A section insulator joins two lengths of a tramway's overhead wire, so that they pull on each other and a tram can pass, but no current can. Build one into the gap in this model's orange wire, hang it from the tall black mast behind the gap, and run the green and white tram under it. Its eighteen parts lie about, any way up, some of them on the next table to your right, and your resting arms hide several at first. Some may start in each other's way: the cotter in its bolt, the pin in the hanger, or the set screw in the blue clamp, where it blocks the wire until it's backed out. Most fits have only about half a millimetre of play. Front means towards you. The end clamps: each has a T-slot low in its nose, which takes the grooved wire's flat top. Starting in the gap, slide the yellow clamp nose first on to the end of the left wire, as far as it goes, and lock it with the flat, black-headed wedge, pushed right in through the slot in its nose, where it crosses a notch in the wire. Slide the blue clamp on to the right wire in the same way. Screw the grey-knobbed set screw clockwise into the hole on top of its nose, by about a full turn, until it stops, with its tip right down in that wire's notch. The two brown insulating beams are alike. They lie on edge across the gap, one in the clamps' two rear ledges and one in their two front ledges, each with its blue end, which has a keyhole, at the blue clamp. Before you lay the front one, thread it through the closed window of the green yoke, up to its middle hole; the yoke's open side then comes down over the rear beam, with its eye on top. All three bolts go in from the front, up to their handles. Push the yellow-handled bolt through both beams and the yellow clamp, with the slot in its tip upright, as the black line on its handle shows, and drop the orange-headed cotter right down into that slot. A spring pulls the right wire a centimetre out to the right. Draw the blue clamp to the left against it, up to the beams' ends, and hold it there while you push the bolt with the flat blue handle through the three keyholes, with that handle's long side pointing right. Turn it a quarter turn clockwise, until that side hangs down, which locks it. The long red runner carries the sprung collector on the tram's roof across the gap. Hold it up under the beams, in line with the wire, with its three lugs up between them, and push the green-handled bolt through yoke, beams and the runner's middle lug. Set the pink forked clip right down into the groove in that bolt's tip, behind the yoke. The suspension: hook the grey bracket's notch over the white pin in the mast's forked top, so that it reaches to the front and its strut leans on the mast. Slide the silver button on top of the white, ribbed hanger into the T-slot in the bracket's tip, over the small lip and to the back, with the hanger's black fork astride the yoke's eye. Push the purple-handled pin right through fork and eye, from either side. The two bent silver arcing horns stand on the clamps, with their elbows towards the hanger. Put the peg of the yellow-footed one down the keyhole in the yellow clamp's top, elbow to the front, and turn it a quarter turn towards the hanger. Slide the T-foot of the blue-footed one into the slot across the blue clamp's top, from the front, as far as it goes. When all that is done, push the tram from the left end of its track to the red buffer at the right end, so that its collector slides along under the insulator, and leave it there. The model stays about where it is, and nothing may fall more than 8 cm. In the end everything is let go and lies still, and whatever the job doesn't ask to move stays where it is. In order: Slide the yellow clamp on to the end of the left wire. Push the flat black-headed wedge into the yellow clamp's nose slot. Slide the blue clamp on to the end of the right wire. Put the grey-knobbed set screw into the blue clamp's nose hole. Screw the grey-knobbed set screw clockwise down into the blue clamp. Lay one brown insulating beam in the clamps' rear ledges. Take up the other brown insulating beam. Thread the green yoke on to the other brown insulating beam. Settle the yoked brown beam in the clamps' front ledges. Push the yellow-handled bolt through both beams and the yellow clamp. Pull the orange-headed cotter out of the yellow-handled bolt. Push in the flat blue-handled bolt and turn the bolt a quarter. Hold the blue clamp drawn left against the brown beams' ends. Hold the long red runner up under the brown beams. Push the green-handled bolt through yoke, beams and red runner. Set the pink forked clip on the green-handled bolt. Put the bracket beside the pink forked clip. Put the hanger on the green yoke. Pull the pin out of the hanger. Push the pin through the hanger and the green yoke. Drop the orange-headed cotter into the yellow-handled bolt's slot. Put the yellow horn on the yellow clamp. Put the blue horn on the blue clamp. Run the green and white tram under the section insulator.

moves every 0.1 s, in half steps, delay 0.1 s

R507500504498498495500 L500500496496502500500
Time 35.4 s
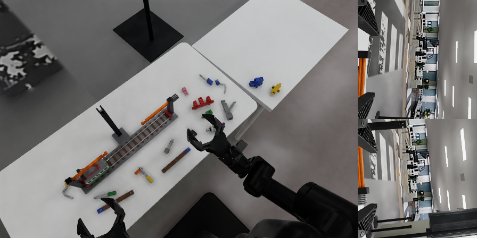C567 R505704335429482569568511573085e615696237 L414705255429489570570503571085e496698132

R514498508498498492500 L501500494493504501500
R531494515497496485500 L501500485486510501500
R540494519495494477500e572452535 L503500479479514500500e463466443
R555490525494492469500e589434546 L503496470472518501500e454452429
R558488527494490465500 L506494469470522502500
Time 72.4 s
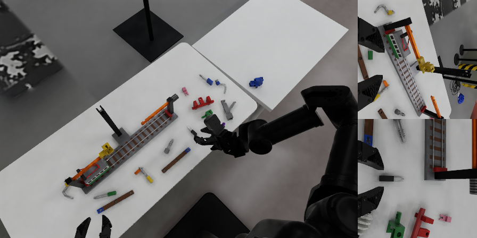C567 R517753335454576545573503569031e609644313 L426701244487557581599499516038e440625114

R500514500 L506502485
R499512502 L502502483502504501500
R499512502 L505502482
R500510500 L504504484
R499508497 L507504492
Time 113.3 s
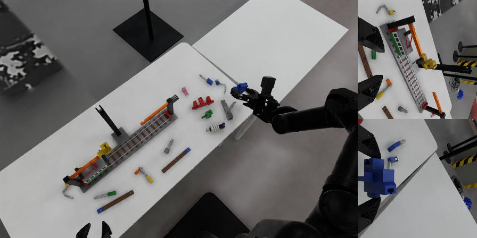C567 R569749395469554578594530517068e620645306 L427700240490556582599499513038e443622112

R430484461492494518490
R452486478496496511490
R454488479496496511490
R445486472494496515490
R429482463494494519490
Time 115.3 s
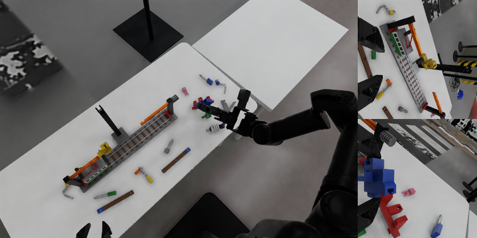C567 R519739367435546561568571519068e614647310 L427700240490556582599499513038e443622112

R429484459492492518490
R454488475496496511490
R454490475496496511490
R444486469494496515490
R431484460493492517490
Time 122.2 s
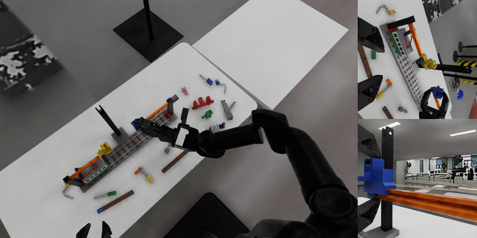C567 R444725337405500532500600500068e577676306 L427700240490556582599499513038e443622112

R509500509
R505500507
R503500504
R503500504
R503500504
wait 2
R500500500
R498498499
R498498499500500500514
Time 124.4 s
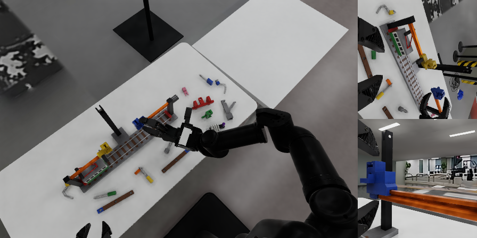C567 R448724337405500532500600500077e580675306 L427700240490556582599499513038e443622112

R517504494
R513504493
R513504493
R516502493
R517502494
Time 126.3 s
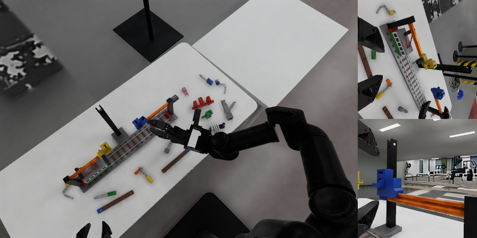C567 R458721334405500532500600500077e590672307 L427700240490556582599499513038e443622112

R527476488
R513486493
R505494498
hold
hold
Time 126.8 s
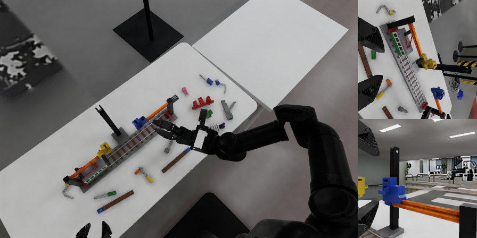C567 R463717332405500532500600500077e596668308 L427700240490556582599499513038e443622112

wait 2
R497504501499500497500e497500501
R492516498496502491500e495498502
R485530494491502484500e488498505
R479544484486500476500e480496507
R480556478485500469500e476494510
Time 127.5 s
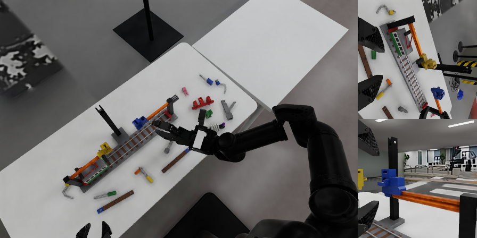C567 R462723332406511533510599495077e594668309 L427700240490556582599499513038e443622112

R484564471484500464500e472492510
R490568460479500459500e469492510
R500570454478498456500e468490512
R511568447479498454500e466488511
R524564445480498453500e466486511
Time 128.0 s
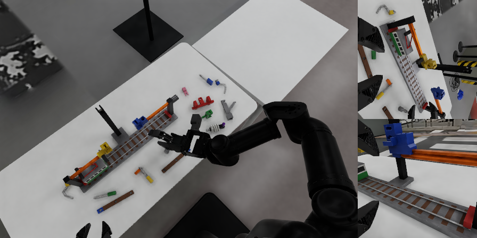C567 R462742324418550529545586478077e588666311 L427700240490556582599499513038e443622112

R531554439481496455500e469484510
R538546443482496458500e472484510
R542538448484496462500e475484509
R538526455488496468500e480486507
R532516467492498477500e484490505
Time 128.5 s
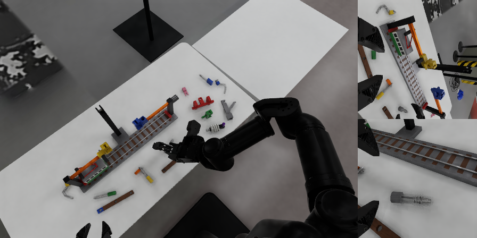C567 R472756310444581516575558467077e581663313 L427700240490556582599499513038e443622112

R518508480495498488500e491494504
R506502489e495496502
R497500496
R497498496
R497498496
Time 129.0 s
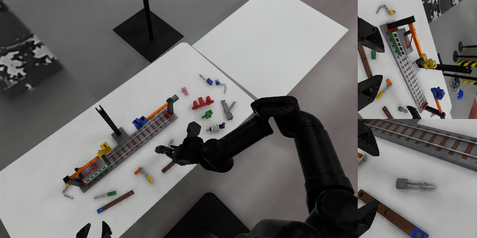C567 R476757307451586513579551466077e579661314 L427700240490556582599499513038e443622112

hold
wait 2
R497500501499500497500e496500500
R496502507498500492500e491500500
R494498519495502488500e484500500
R492494527494502483500e479500500
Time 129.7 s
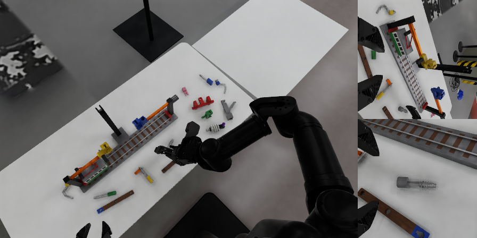C567 R476758307455588511582546465077e578661314 L427700240490556582599499513038e443622112

R492488532492502477500e473500499
R493482533490504476500e469500499
R497476535488504475500e467500498
R502470530487504474500e467500498
R503466527487504474500e468500496
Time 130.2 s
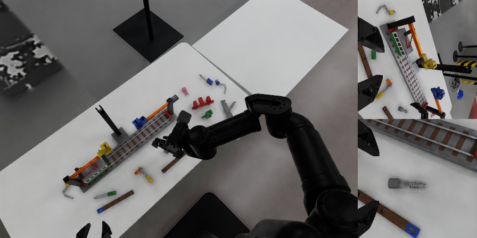C567 R477755313476597503589523461077e571661314 L427700240490556582599499513038e443622112

R506464522486504476500e470498497
R507468516487504482500e477498496
R507472513490504485500e483498498
R505482507493502492500e489500499
R500490504e497500501
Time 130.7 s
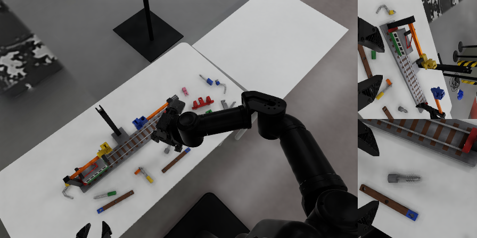C567 R479748316494600492590502457077e565661313 L427700240490556582599499513038e443622112

hold
hold
hold
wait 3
R502502501500500500462
R502502501500500500462
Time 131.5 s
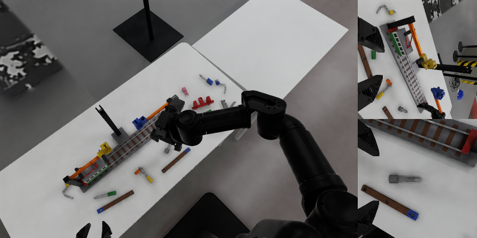C567 R479747316494599492590502457076e565661313 L427700240490556582599499513038e443622112

R500500500500500500465
R500500500500500500477
R499500502500500500492
hold
hold
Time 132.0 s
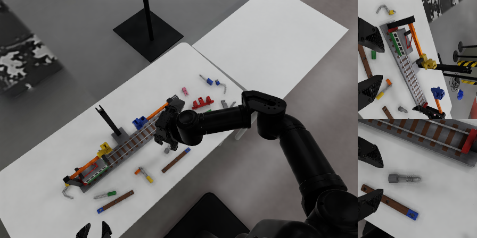C567 R479747316494599491590501457040e565661313 L427700240490556582599499513038e443622112

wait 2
R500510500
R500518500
R499522497
R500514496e501528487
R502512496e501532485
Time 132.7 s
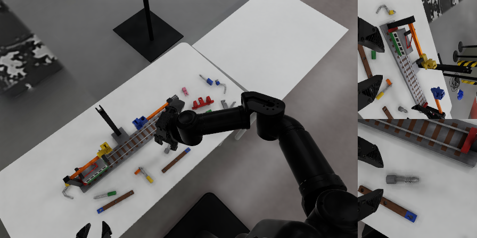C567 R479750317494600492590502457040e564662312 L427700240490556582599499513038e443622112

R499516493
R498516495
R499516497
R498512499
R501508498
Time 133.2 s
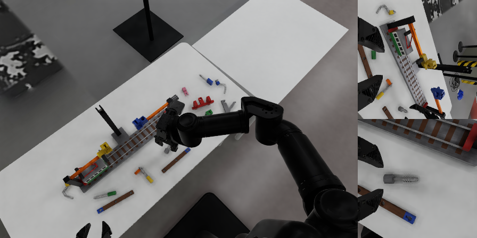C567 R479753317494599491590502457040e565667310 L427700240490556582599499513038e443622112

Re499510493
Re501510494
R498502495
hold
hold
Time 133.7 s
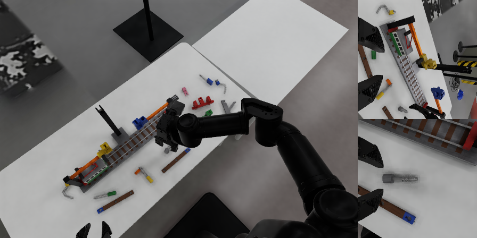C567 R479754316494599491590501457040e565668309 L427700240490556582599499513038e443622112

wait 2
R499506497
R499514497
R498524495498502499500
R498532495
R500534496
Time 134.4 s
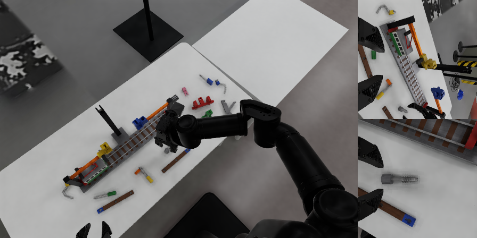C567 R479757316494599491590501456040e564669308 L427700240490556582599499513038e443622112

R502532496
R504526497e499520486
R502520496e501520487
R500514496
R500508500
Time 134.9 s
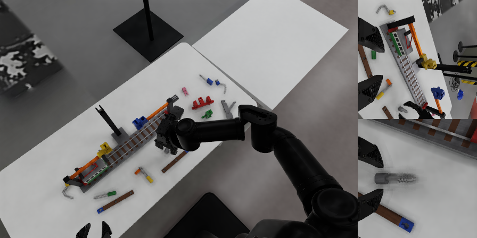C567 R479763315495599491590501456040e562673306 L427700240490556582599499513038e443622112

R500504500500502500460
R500502500500502500460
R500500500500500500468
R500500500500500500480
R500500500500500500480
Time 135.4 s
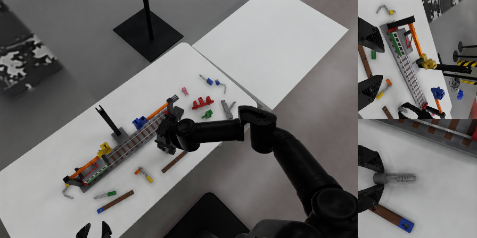C567 R479764315495599491590501456021e562673305 L427700240490556582599499513038e443622112

R500500500500500500480
R500494500
R500490500
R499476502
R500466504
R499454506
R500450504
R500456504
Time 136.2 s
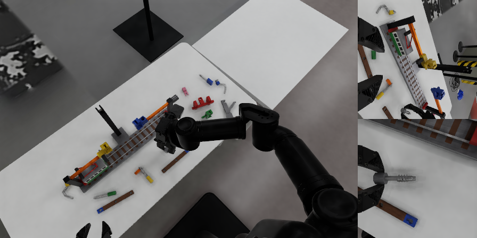C567 R479757315495599491590500456021e563671307 L427700240490556582599499513038e443622112

R498466504
R499482502
R501492503
hold
hold
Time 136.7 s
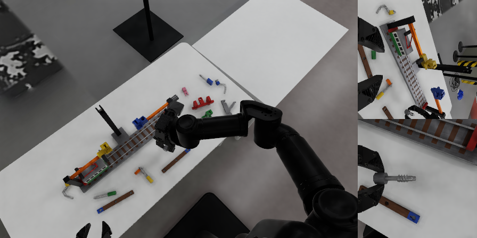C567 R479751315495599491590501456021e564670308 L427700240490556582599499513038e443622112

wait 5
R506500494
R511500488
R523502474
R534504464
R544502453
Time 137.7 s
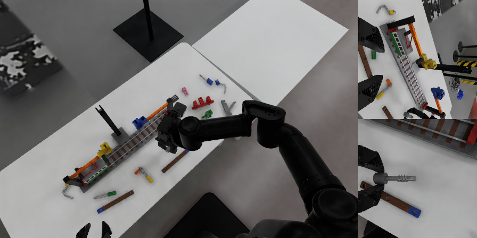C567 R482751312494599491590501456021e568670309 L427700240490556582599499513038e443622112

R549502449
R543498471506498501490
R537492495513496501490
R524484531521494500490e519468520
R516480554525494500490e510460524
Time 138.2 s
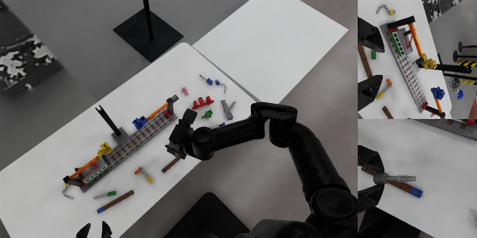C567 R492749308494600497590504457021e577669310 L427700240490556582599499513038e443622112

R508480557522496501490
R505482553518496501490
R503482561522494501490
R503478573525494500490
R504488543516496500490e499474511
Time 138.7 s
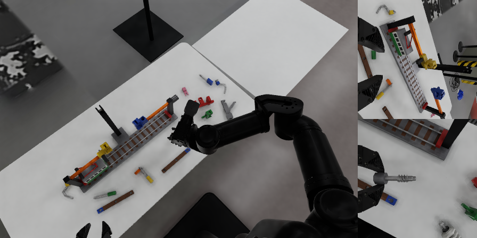C567 R493744323493598517592513462021e579663313 L427700240490556582599499513038e443622112

R503488545516498500490e499474511
R504482559521496500490
R503478573525496500490
R505488549516498500490
R504486543516496500490
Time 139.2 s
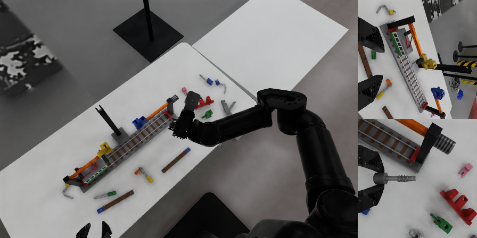C567 R493739337492594534592520467021e580658316 L427700240490556582599499513038e443622112

R505478557521494500490
R507472570525496500490
R505484544516498500490e501480507
R508472552520496497490e502474508
R511448579531492497490
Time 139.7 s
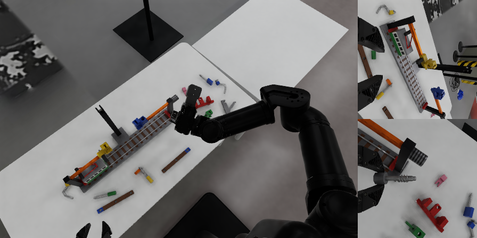C567 R494734350490587548593525474021e581654317 L427700240490556582599499513038e443622112

R517432594539492496490
R520430588538492493490
R519428586538492493490
R520426588537494495490
R522428585538494493490
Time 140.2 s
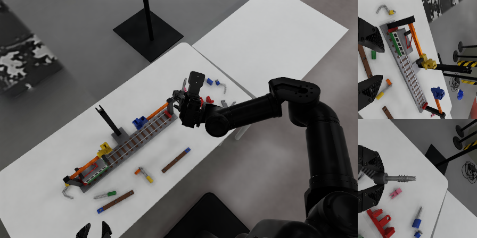C567 R498715372488567573596528490021e585648318 L427700240490556582599499513038e443622112

R521426582538492493490
R523426574537492491490
R526422569535494490490
R527418558536494488490
R529414555536494488490
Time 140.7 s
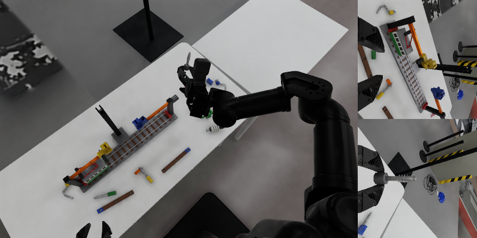C567 R503695391486540591597522505021e590643318 L427700240490556582599499513038e443622112

R531418551535494487490
R530416553535494487490
R532418550535494485490
R535420544535496485490
R535424535535496483490
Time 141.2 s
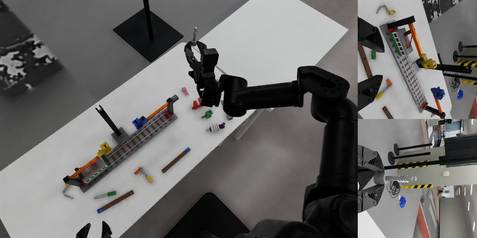C567 R510672404483510598598507516021e597639317 L427700240490556582599499513038e443622112

R536426531533496482490
R537430527533498482490
R538430523534498480490
R538436518532498479490
R540436518532498479490
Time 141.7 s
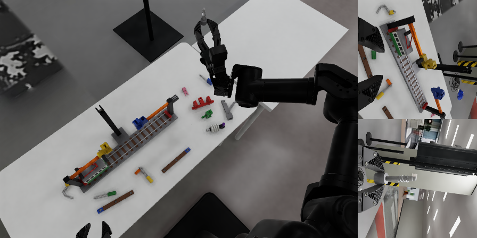C567 R518653410479483596597486519021e605636315 L427700240490556582599499513038e443622112

R540442515530500478490
R541448513531502476490
R539456508530500475490
R541464504528502474490
R528482504516502484490
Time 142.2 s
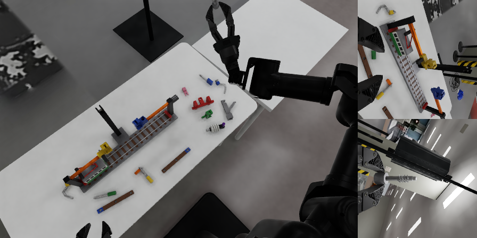C567 R527638412472461588592462512021e612635312 L427700240490556582599499513038e443622112

R510498503503502495490
R499504502
R498504499
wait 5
R514486499513500489490
R529472498523500479490
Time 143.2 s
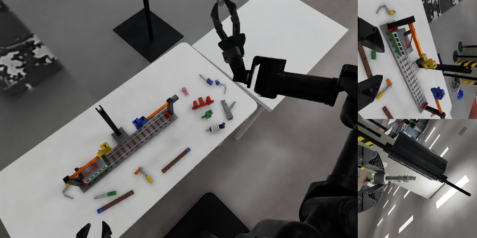C567 R529636412470458586589456509021e615635311 L427700240490556582599499513038e443622112

R545476502526504473490
R543482501526504473490
R538492498524504472490
R540498497525506471490
R537508495524506470490
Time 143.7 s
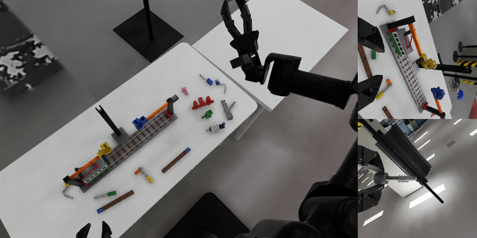C567 R537631411460447575576435495021e621635307 L427700240490556582599499513038e443622112

R535514494521506470490
R530524491521506470490
R527532492522506469490
R521542491520506468490
R521548491520506468490
